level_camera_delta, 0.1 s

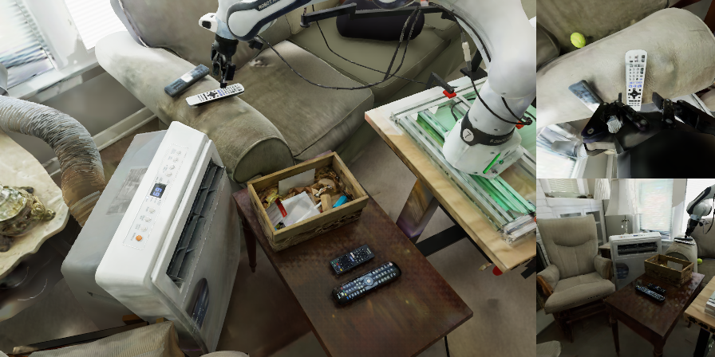R -169 826 1039, -25 96 -13, 45 0 -89, 70. Camera 1023, 0 80 60, 100 0 0

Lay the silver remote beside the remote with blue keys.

R494519497500497501499
